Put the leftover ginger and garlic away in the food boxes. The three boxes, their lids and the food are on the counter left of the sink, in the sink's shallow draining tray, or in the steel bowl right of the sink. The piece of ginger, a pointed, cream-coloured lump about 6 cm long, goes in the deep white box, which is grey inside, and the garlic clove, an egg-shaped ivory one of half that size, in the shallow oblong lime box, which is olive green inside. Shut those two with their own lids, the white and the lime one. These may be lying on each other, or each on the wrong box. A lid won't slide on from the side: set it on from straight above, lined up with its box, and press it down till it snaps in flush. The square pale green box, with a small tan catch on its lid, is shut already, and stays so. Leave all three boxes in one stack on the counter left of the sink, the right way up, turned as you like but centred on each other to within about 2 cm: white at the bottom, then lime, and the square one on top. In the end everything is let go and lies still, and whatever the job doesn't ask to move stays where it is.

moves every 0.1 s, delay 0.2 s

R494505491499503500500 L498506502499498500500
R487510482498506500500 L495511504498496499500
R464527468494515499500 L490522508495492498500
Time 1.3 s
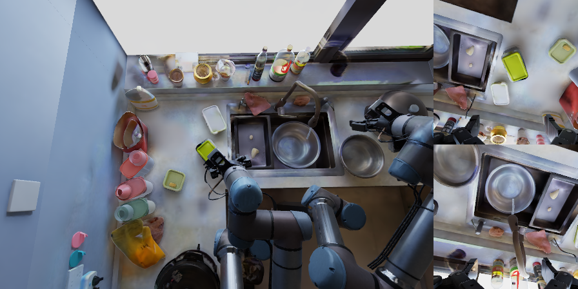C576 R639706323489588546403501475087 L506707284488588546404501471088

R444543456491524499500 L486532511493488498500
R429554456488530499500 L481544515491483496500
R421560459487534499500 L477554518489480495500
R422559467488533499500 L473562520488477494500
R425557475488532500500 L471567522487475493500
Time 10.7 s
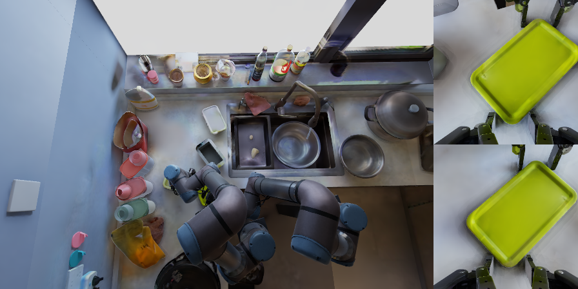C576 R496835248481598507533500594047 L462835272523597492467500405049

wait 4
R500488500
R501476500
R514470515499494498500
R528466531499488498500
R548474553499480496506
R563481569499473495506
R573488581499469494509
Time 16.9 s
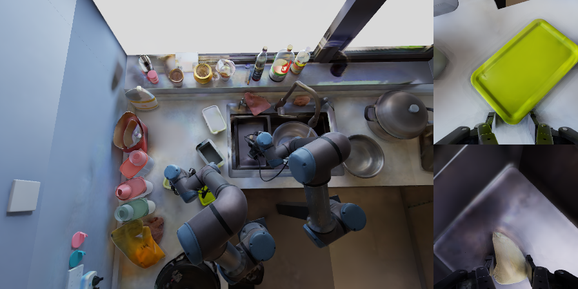C576 R561857323501600500430500571047 L463835272523597492467500405049

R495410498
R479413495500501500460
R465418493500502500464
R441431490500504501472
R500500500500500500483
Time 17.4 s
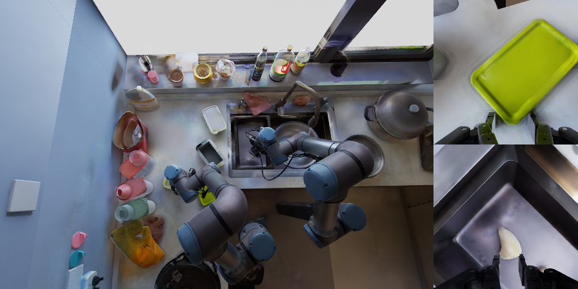C576 R559835323501600500430500571022 L463835272523597492467500405049

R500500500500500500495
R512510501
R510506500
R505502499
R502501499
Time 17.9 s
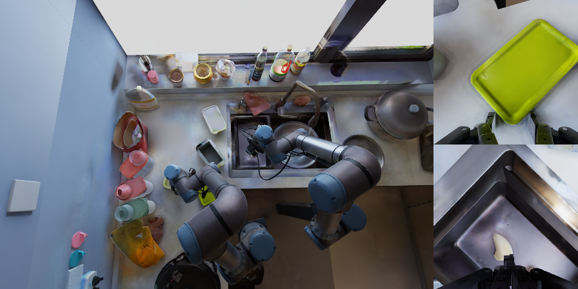C576 R554827323500600500430500572000 L463835272523597492467500405049

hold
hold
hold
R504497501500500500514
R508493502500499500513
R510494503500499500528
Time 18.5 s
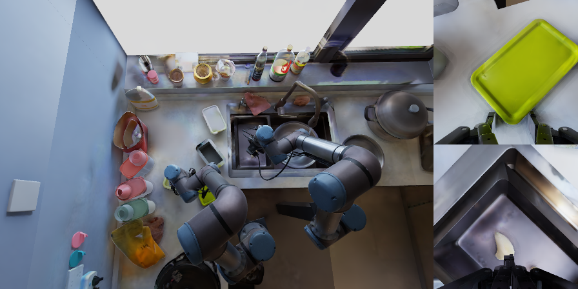C576 R555828323501600500430500572000 L463835272523597492467500405049

R512494504500499500528
R512504504500499500538
R512512504500498500530
R510531503500498500540
R508549502500498500531
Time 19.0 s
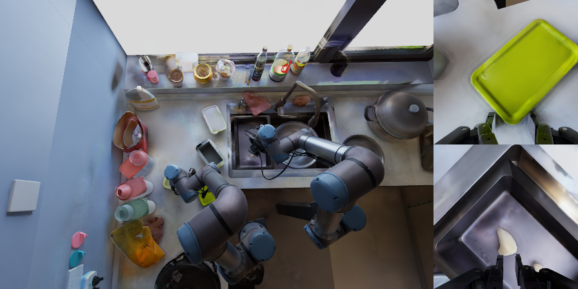C576 R558827323501600500430500571023 L463835272523597492467500405049

R505565501500499500536
R503576500500499500526
R501561499500499500520
R501543499500500500511
R500524500500500501506
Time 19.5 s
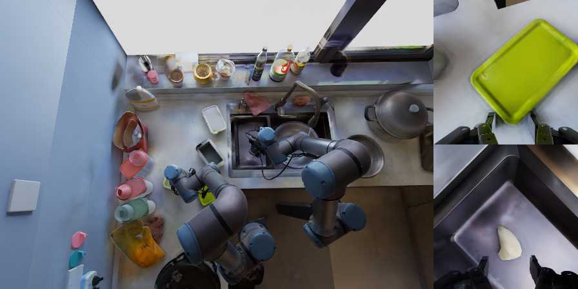C576 R560842324501600500428500570061 L463835272523597492467500405049

R499512501
R499505501
R499502501
hold
hold
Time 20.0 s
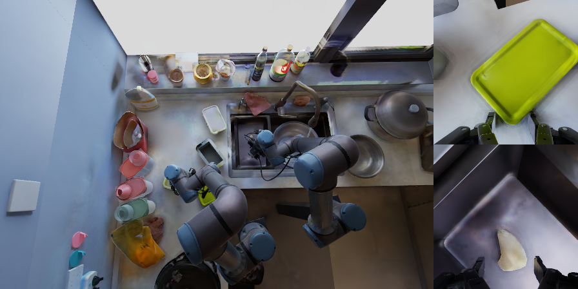C576 R560850323500600500428500570069 L463835272523597492467500405049

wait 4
R499507500
R498514500
R498519500
R498522500
R498522500
R499521500
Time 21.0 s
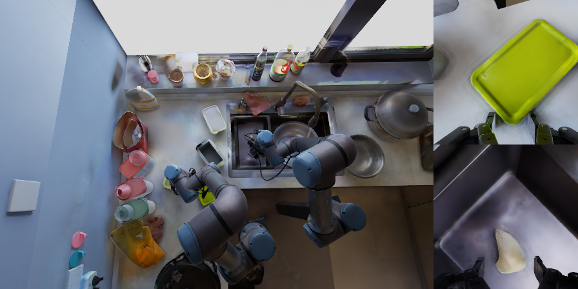C576 R560853324500600500428500570069 L463835272523597492467500405049

R499516499500499500460
R499511499500499500460
R500507499500499500460
R500504499
R500502499500500500460
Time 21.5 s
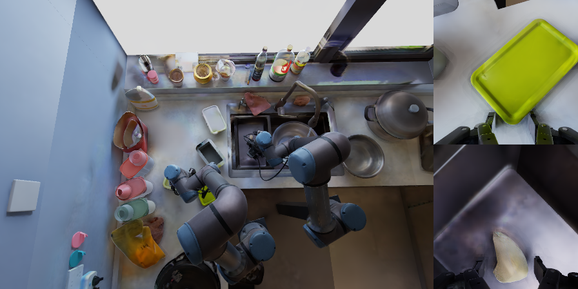C576 R560858324500600500428500570066 L463835272523597492467500405049

R500501499500500500460
R500501499500500500460
R500501499500500500460
hold
hold
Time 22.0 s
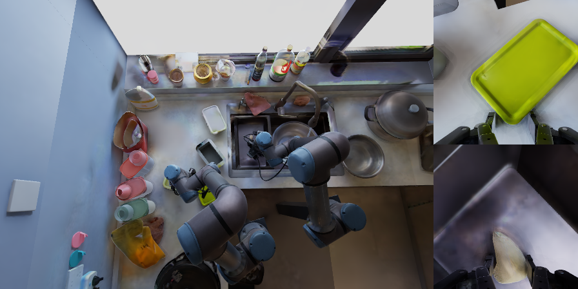C576 R559858324500600500428500569048 L463835272523597492467500405049

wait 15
R500490498
R500480498
R500458498
R500438499
R498422499
R496411498
R481413495500501500490
R467418493500502500490
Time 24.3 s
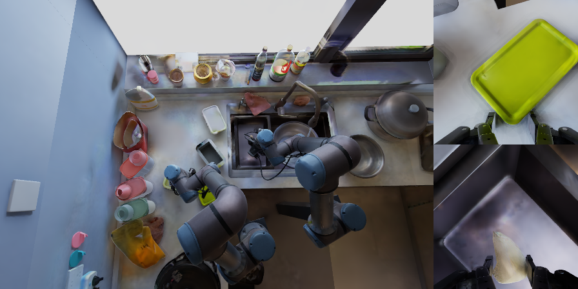C576 R559845324500600500428500569048 L463835272523597492467500405049

R443431489500504500490
R424443487500506500490
R409452484500507500490
R400458482500507500490
R395461481501507500490
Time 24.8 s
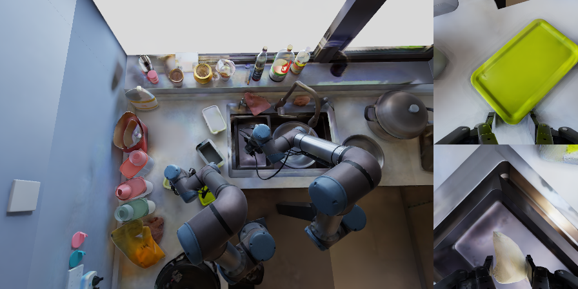C576 R547823322500600500430500571048 L463835272523597492467500405049

R393465480500507500490
R393465480500508500490
R393466480500508500490
R405475482500507500490
R417485484500506500490
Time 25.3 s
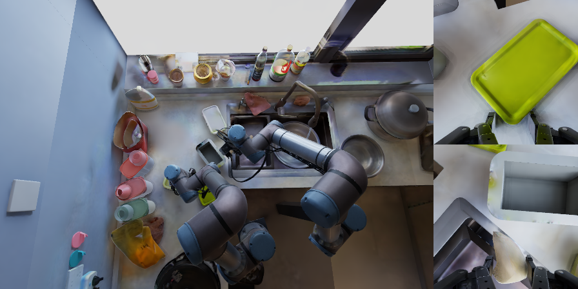C576 R516811318500600500436500576048 L463835272523597492467500405049

R442499488500504499490
R462511492
R479513495
R490511497
R495507498
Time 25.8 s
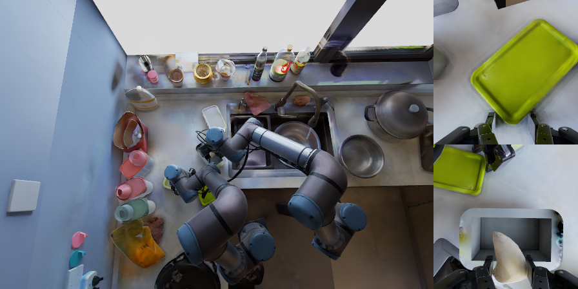C576 R493808314500600500440500580048 L463835272523597492467500405049

R498504499
R499502499
hold
hold
hold
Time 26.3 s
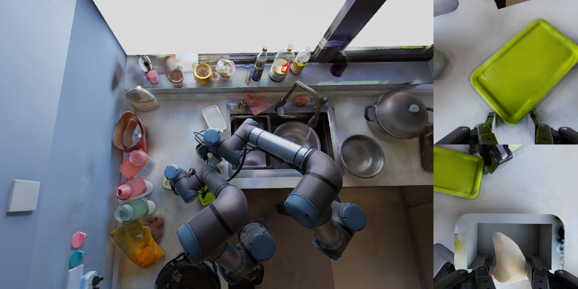C576 R492810313500600500440500580048 L463835272523597492467500405049

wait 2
R499508500
R498516499
R498525499
R498531499
R499535499
R500537499
R500538499
R501538499
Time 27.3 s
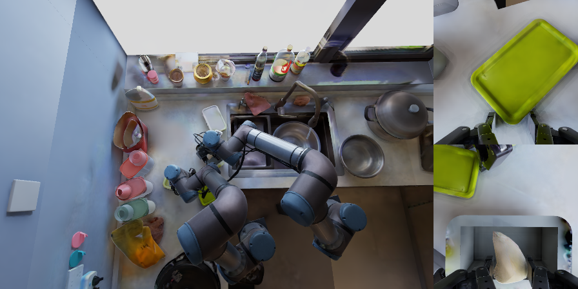C576 R491817313500600500440500580048 L463835272523597492467500405049

R501536499
R501534499
R501525500500500500514
R501517500500500500512
R501510500500500500512
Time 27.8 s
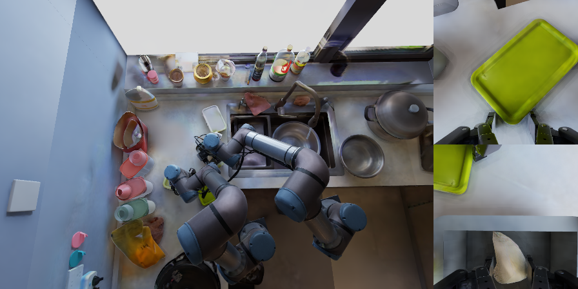C576 R491828313500600500440500580048 L463835272523597492467500405049

R501505499500500500512
R501503499500500500512
hold
hold
hold
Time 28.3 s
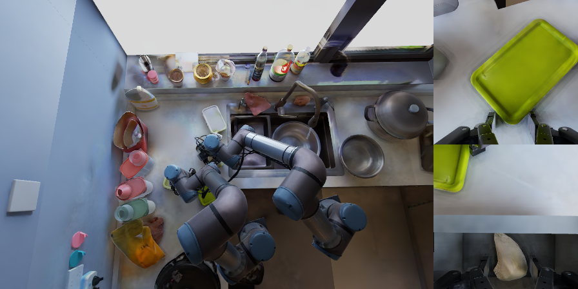C576 R491831313500600501440500580059 L463835272523597492467500405049

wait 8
R499493501 L497494501
R499487501 L495489502
R499475501 L492476507501499498500
R499465501 L489464513502498498500
R501454504499501501500 L489458526503497497500
R503445506498501502500 L491455537504496496500
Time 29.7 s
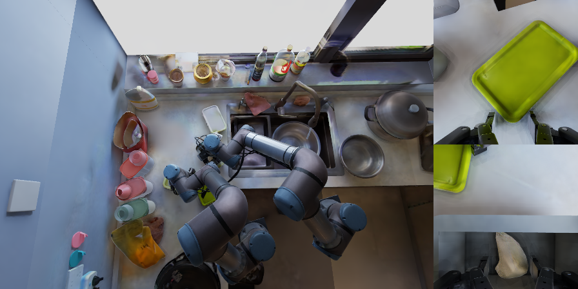C576 R491829313500600500440500580059 L462833273523597492467500405049

R509444516496505505500 L495456553504497497500
R514447525494508508500 L499457565504498497500
R519460535493515510500 L503460579503499499500
R524473542493520511500 L505461589
R528487548494527511500 L509466600501501501500
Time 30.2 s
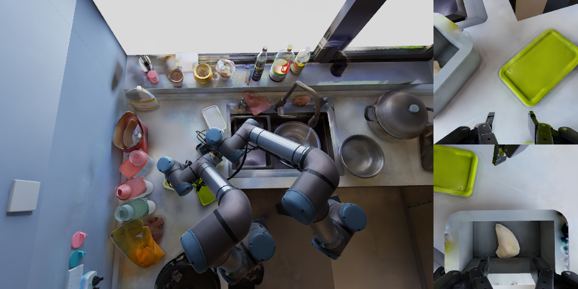C576 R493814316497600498443500582059 L460820284527596496471504405049

R530496552494533512500 L512471607
R531501553496537512488 L515478614500503502500
R531504553496539512488 L517484618499503502500
R530504551498540511488 L518490621499503503500
R528503550499540510490 L519494622499504503500
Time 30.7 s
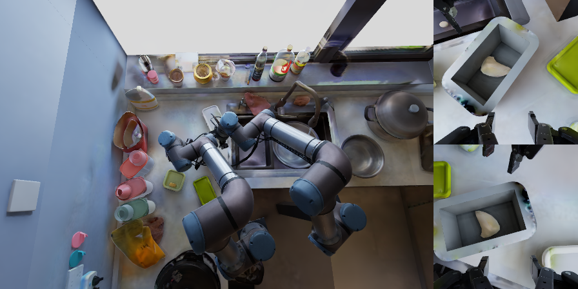C576 R501810330484599494469500595059 L463811314526596497470505405049

R527502547500540509493 L520497623499504504500
R526502546501540508500 L520499623499504504500
R523504541501537507500 L521501621498504504500
R520506536501534506500 L520503619498503504500
R515513527501526504500 L518511602498503503500
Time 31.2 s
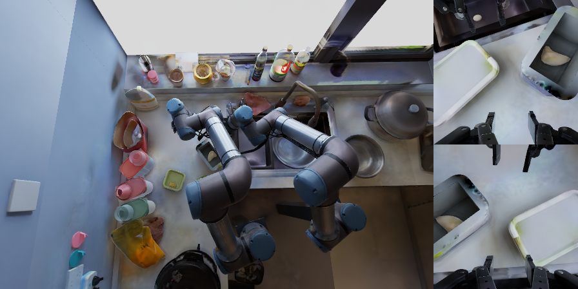C576 R509811344473596503510500600047 L469809351523597495466503406049

R510520518501519502500 L516519586499502503500
R507524511500512501500 L511524559
R504523506500507500500 L507527537
R503518503500504500500 L504521520
R502513502 L502515510
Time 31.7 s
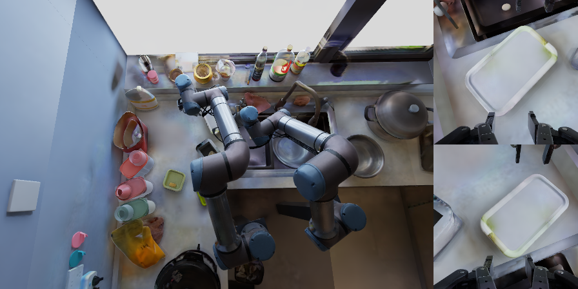C576 R513814352471595511535500594047 L474813380520598492464500407049

R502508501 L501508505
R501505500 L500504503
R501504500 L500501502
R501503500
R501503500
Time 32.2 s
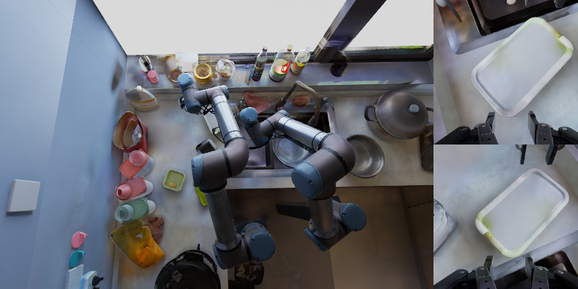C576 R513817353471595512537500593047 L475818383519598492463500407049

R501502500
hold
hold
hold
hold
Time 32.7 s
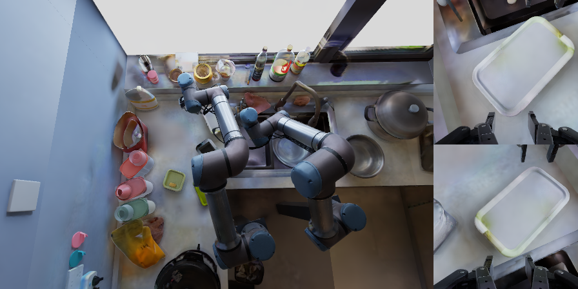C576 R513818353471595512537500593047 L475818384519598492463500407049

hold
R499502503 L498503502
R497506507500499500500 L497507503
R497512507 L497513504
R497516506 L497519502
R498519504 L497522502
R498521502 L498523501
R495516503 L502518499
R491511504 L506512497
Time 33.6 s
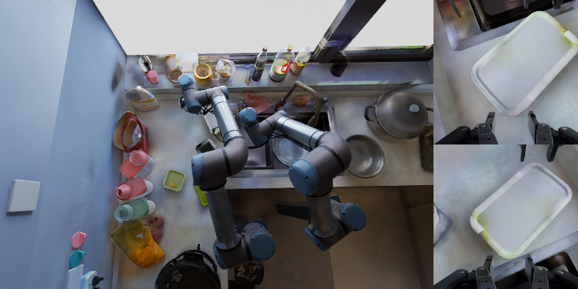C576 R513822354472595511537500593047 L474821384519598492463500407049

R490505504 L508508496
R489500504 L509505496
R492499503 L507501498
R494498502 L505499499
R496486502 L504488497
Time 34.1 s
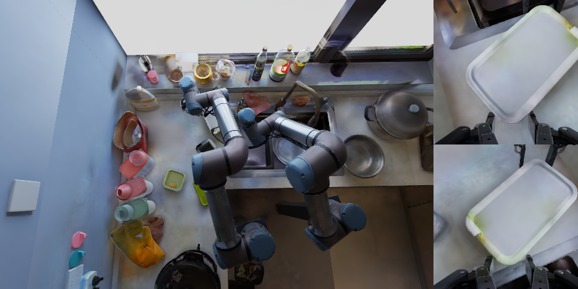C576 R511825355472595511537500593047 L475825384519598492463500407049

R497474501 L504477496
R498454495501499501500 L503459489499499499500
R498436490501498501500 L502443482
R497438470501496501500 L499445460499496499500
R497444453501493501500 L496451440498494499500
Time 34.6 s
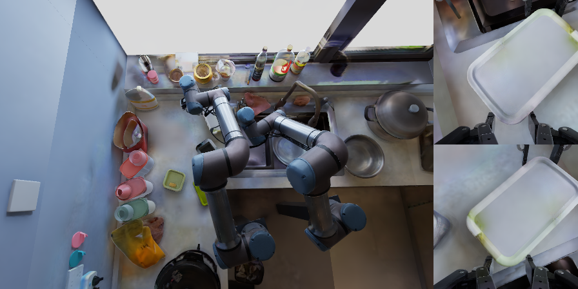C576 R511821354472595510536501593047 L476820383518598493463500407049

R496456434501491501500 L493463419499491499500
R495467422501490501500 L491473404499490499500
R494477413501489501500 L490483395499489499500
R494483410501489501500 L489489390499489499500
R493487409501489501500 L489493389499489499500
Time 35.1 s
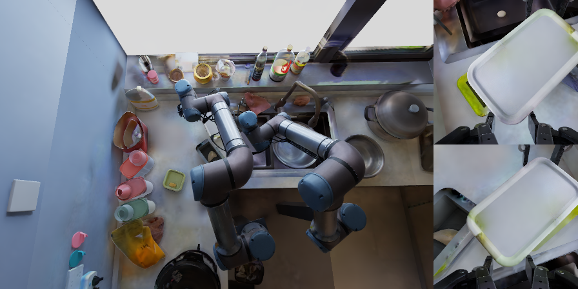C576 R510807339471595508530501595048 L474806366519598494470500405049

R493490409501489501500 L490495389499489499500
R494495420501491501500 L491501403500490499500
R494501431501492501500 L493506416500492499500
R495507452501494501500 L496512439500494500500
R496511468501496501500 L498517459500496500500
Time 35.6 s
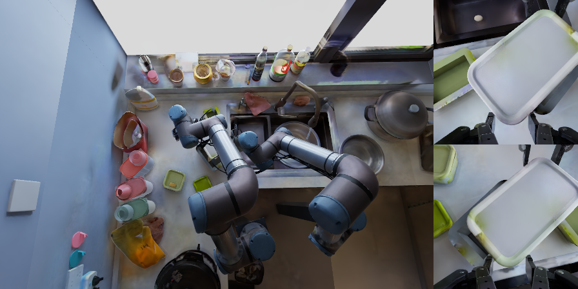C576 R509805312471596505519501598048 L470804334520598496481500402049

R497509483 L500514475
R497505492 L501511485
R497503497 L501507491
R497500500 L501504494
R497499501 L501502496
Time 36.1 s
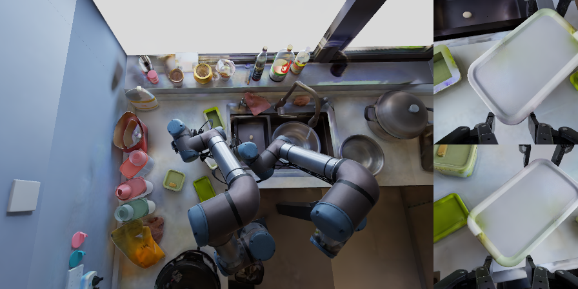C576 R508808301470595504515501599048 L468807322520598497485500401049

R497498502 L502501497
R498497502 L502501497
R498497502 L502501497
R498497502 L502501497
R498497502 L502501497
R498497502 L502501497
R497497502 L502501497
R497497502 L502501498
R497497503 L502501498
R497497503 L502501498
R498504504501498501500 L501509496499497499500
R499511506501495501500 L500517494499495499500
R499516506501495501500 L500522493499495499500
R499519505501496501500 L501526494499496499500
R499515504 L501521495499497499500
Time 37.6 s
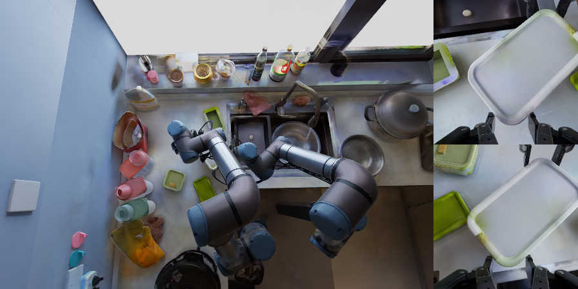C576 R508810301470595504513500599048 L468809322520598498487500401049

R498510503 L502515496
R502504502 L498509497
R506500501 L494505498
R506490501 L494494498
R505482501 L495482499
